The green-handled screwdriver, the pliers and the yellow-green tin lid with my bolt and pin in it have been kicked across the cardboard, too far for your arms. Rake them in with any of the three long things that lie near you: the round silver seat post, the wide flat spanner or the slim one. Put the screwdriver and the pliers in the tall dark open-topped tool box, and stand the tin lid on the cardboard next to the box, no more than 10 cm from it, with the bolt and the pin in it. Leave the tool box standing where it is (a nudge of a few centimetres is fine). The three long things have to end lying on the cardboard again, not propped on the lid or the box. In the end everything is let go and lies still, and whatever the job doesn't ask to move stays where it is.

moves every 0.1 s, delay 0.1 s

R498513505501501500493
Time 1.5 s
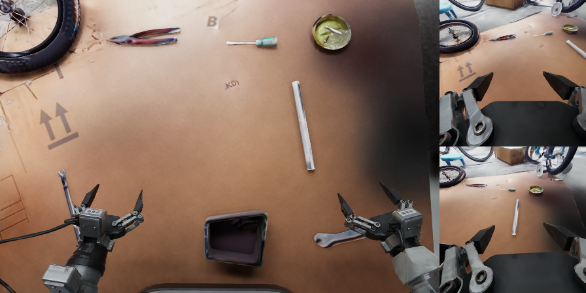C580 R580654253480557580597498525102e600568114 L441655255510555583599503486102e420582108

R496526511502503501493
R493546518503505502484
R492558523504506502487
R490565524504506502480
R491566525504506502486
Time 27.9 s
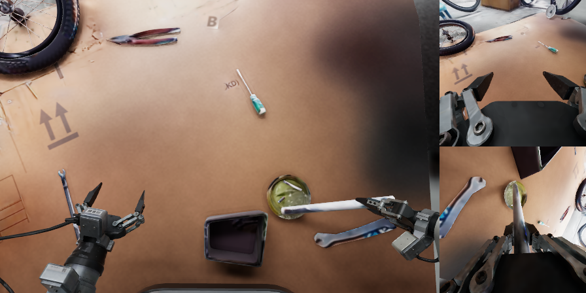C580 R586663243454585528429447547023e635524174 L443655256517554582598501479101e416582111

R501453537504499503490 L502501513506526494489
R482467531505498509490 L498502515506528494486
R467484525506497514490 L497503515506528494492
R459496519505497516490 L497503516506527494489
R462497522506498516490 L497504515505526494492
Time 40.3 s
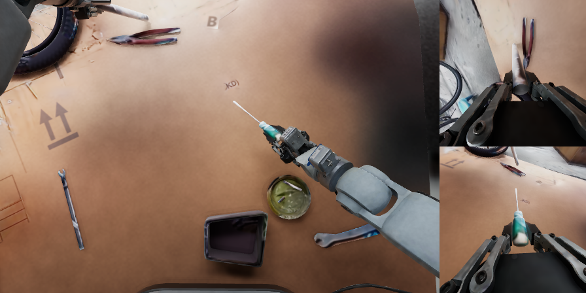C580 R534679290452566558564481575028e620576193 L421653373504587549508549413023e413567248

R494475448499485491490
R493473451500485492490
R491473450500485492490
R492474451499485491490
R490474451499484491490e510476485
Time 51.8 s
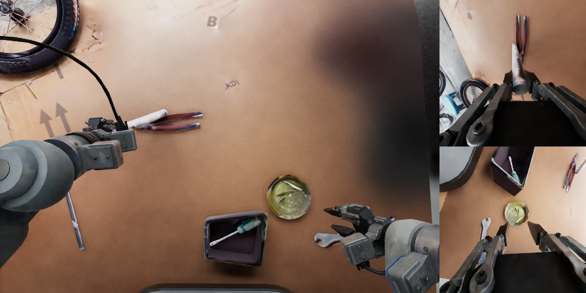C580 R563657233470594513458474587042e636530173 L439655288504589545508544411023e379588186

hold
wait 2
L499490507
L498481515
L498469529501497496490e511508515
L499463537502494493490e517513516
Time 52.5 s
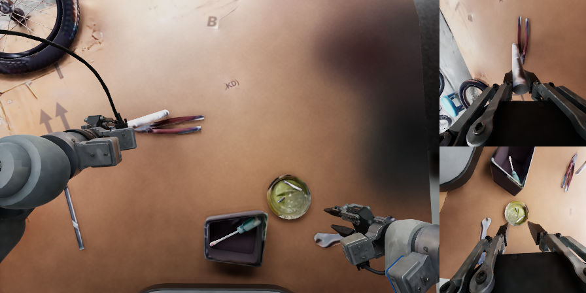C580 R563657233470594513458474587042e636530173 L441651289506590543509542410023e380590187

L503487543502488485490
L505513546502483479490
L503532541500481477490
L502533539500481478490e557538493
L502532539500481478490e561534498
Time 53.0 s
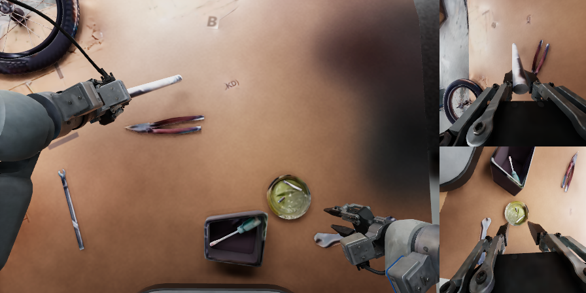C580 R563657233470594513458474587042e636530173 L444650310523583550543538418023e396602190

L505532539500482476490
L503532539500482477490
L503531541500481477490
L505532540500482477490
L505534539500483477490
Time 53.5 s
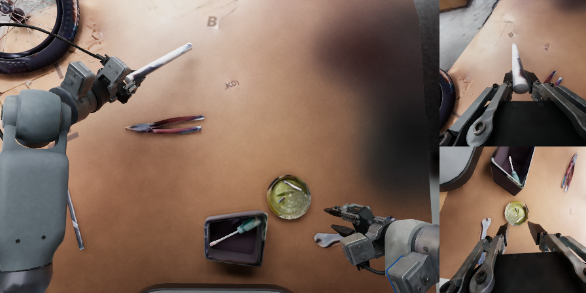C580 R563657233470594513458474587042e636530173 L448665331537569562577514438023e422613193

L502537523499489486490
L499539508499495494490e497496512
L496539498e487496505
L492542492
L493543490
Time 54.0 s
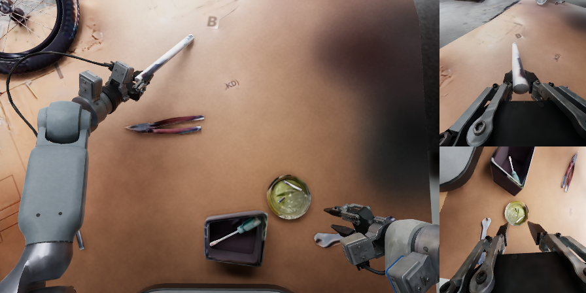C580 R563657233470594513458474587042e636530173 L448682338540560569586500449023e428612200

L492550486
L492552486e493494513
L494552487e494491520
L495544490497500501490
L497534492
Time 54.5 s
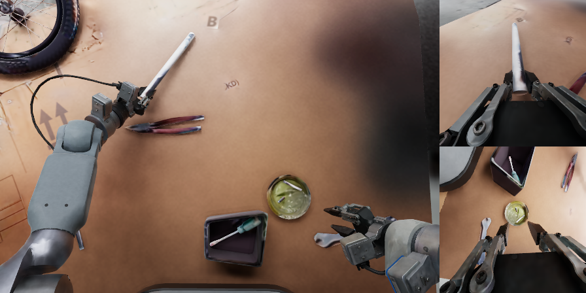C580 R563657233470594513458474587042e636530173 L445701335541560569586501449023e426610205

L498519495498500501524
L499510496498500501524
L499504498499500500521
L499501500500500500506
hold
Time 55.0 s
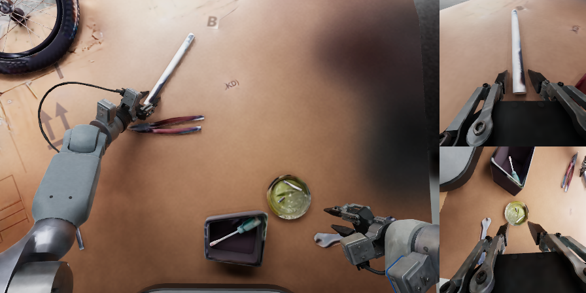C580 R563657233470594513458474587042e636530173 L445709333540561568586500449045e426608210

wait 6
L498489499
L497478497
L498465496501501501500
L499458494
L505461489498509506507
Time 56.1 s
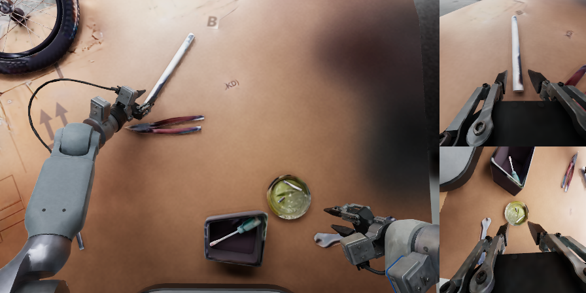C580 R563657233470594513458474587042e636530173 L444701331540563567586500449045e423611203

L510468482494516511507e469495490
L515476482493520515512e468489504
L520486479492523516508
L522488480492523516512
L517488482492522516509
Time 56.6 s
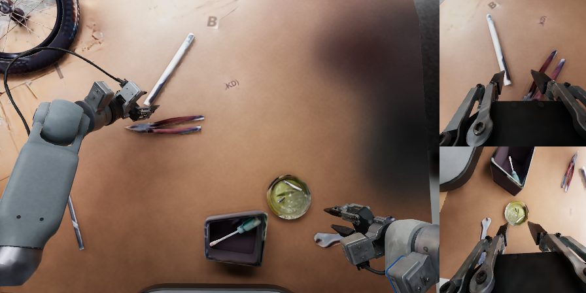C580 R563657233470594513458474587042e636530173 L449691321541580544566507425059e412607201

L518489481492522516513
L517490481491522516509
L518490481491522516512
L516489482492522517508
L515500481492520515511
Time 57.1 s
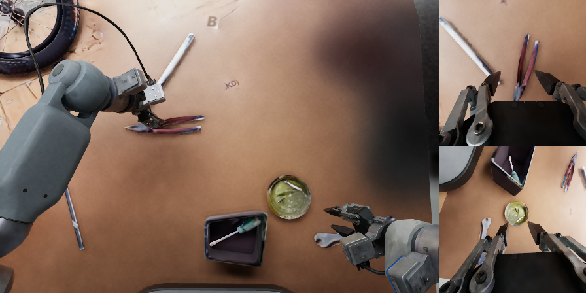C580 R563657233470594513458474587042e636530173 L457687310527595514529506405076e409600215

L517510483492519513508
L509521489495511508505
L503525497499503503500
L496518498
L499508496
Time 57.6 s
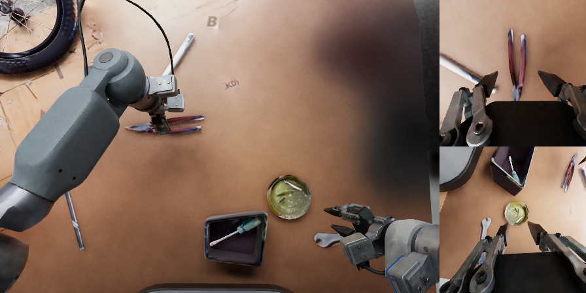C580 R563657233470594513458474587042e636530173 L462692306515599502508501400085e415596225

L501502498
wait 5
L503512500
L506524501500498500500
L504531498
L501531497
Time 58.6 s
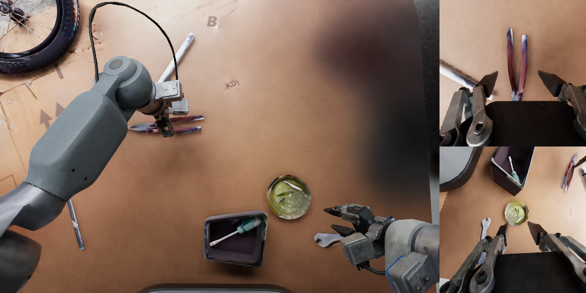C580 R563657233470594513458474587042e636530173 L465700305515599502509501400085e419597225

L498527498
L498522499
L497511501499499500460
L498503501499499500460
L499499502500499500460
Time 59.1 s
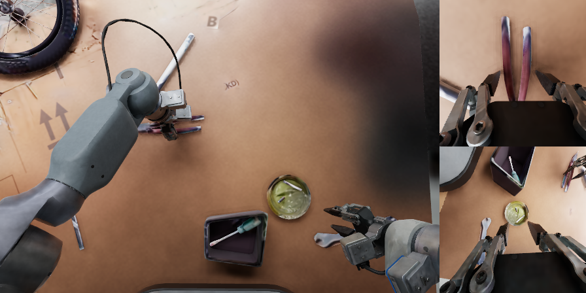C580 R563657233470594513458474587042e636530173 L465710304514599501510500401065e425599226

L500498501500500500460
L501498501500500500460
L501499501500500500460
L500499502
L500499502
L500499502
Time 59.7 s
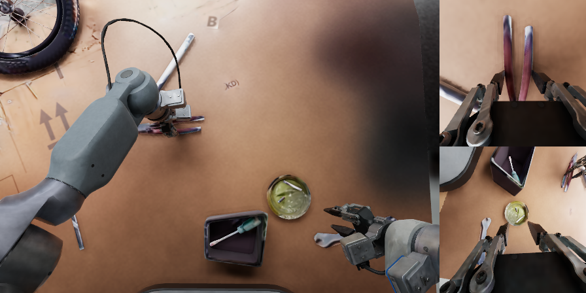C580 R563657233470594513458474587042e636530173 L464710304514599501511500401056e425598226

hold
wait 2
L501485499
L501471498
L509456489500503497490
L518449478500505494490
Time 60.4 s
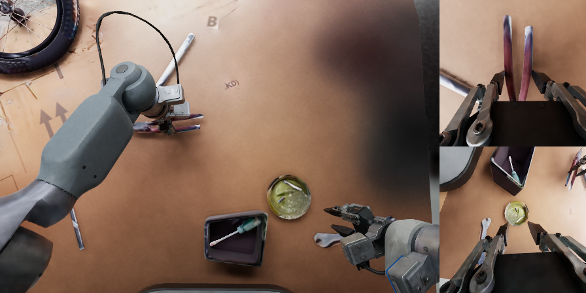C580 R563657233470594513458474587042e636530173 L464702303514599500511499401056e421598225

L528452464499507491490
L535457455498508489490
L536461448498509488490
L534462447498510487490e471498479
L532462447497510487490e472494483
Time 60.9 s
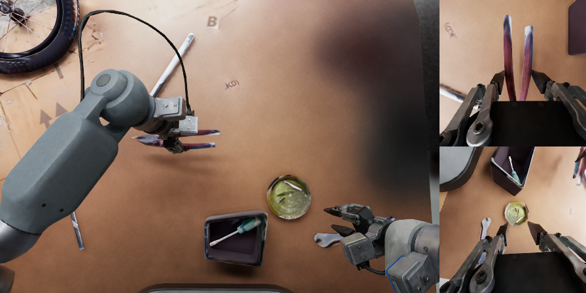C580 R563657233470594513458474587042e636530173 L479680283531595494498494400056e407599214

L529463447498510489490
L530462445497510488490
L530461444497510487490
L528463445497510487490e480493486
L528465442497510486490e479490489
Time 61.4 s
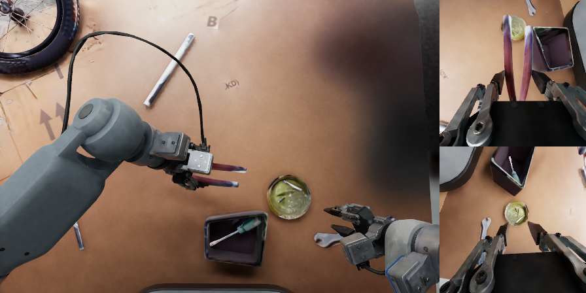C580 R563657233470594513458474587042e636530173 L495661257550585483479492402056e397598204

L526471441497511487490
L527474438496512486490
L527481437495512485490
L524486439496511485490e491499484
L522490442496510485490e492498487
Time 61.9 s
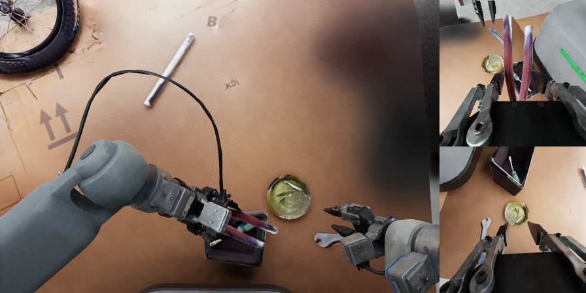C580 R563657233470594513458474587042e636530173 L510648228565568467459495409056e392598196

L519492443495511486490
L515495455496509490490
L511496468497506493490
L505498485499502496490
L502499493e497498502
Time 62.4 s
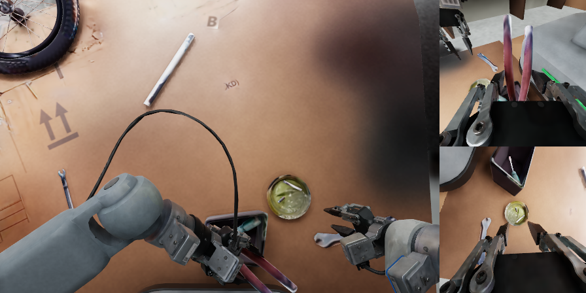C580 R563657233470594513458474587042e636530173 L518645208571554454446500416056e391598191

L501499498e497497504
hold
hold
L500499498
L500499498
hold
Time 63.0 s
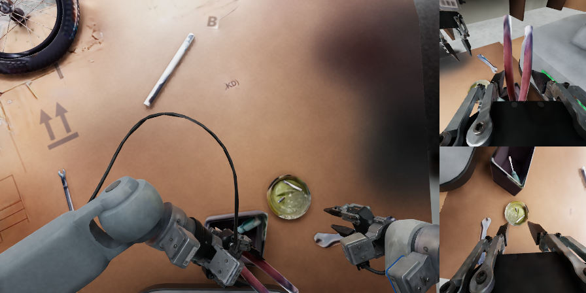C580 R563657233470594513458474587042e636530173 L519645207571553454446500416056e390598192

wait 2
L499511500
L498522501
L496536502499500501490
L496542502
L496545502
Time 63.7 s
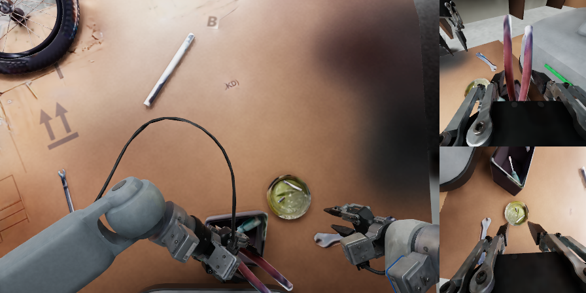C580 R563657233470594513458474587042e636530173 L518654207572552454445501416056e392599191

L495544502498500502490
L496536501e509505504
L496529502
L497522503
L498519503
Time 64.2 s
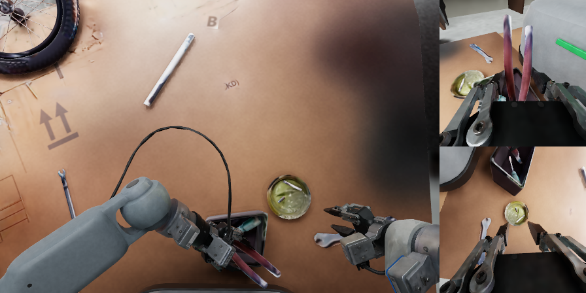C580 R563657233470594513458474587042e636530173 L517671208571552453445499416056e395602191

L499511502500500500514
L500505501500500500514
L500501501500500500513
L499502501
L499503501
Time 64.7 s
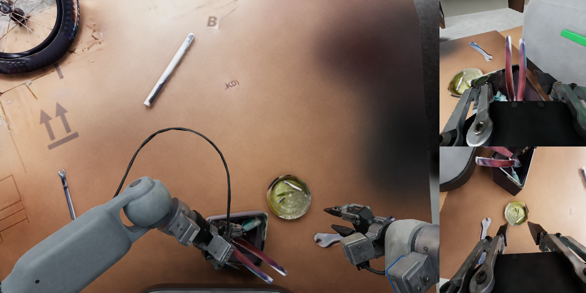C580 R563657233470594513458474587042e636530173 L517674208571552453445499416069e397602191

L498503501
L499502501
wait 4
L493489505
L486478510
L474465520
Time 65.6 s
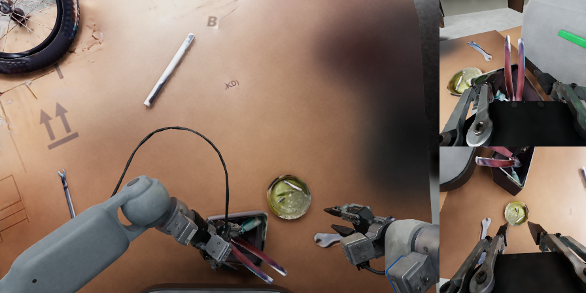C580 R563657233470594513458474587042e636530173 L514672209571552452445498416069e395601192

L468456524
L457461529
L452468529
L448476529e470466509
L449478529e472465510
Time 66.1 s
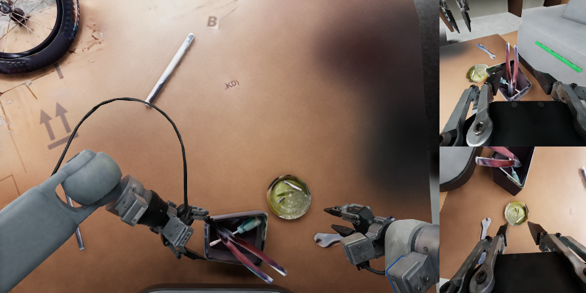C580 R563657233470594513458474587042e636530173 L494654220571552452445499416069e382590193

L459486522
L471492516
L487495507
L495499504e496492504
Le497494504
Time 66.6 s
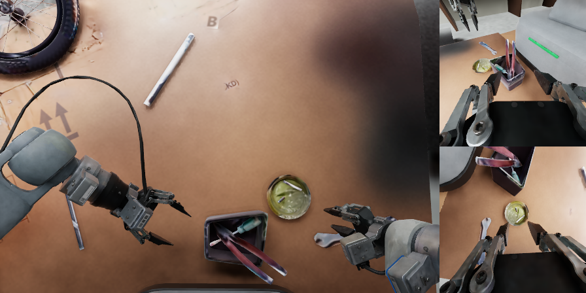C580 R563657233470594513458474587042e636530173 L479649228571552453445499416069e374580195

hold
hold
hold
hold
hold
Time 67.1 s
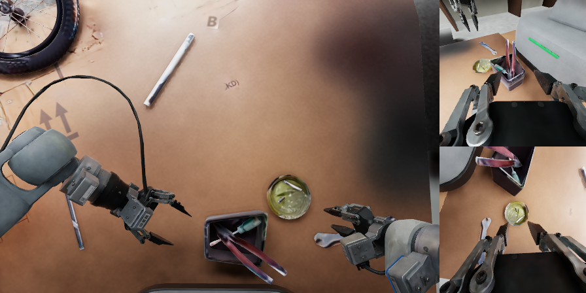C580 R563657233470594513458474587042e636530173 L479649228571552453445499416069e374579196

hold
hold
hold
hold
hold
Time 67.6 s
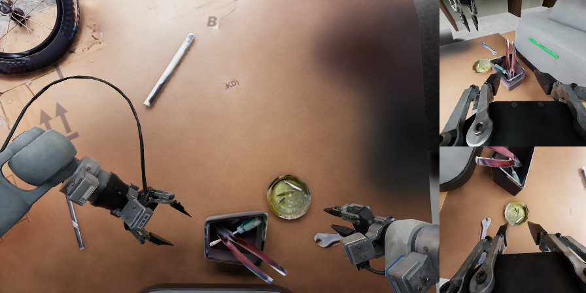C580 R563657233470594513458474587042e636530173 L479649228571552453445499416069e374578196

hold
hold
hold
hold
hold
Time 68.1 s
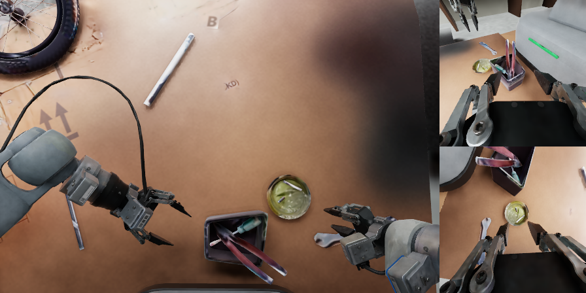C580 R563657233470594513458474587042e636530173 L479649228571552453445499416069e374578196

done
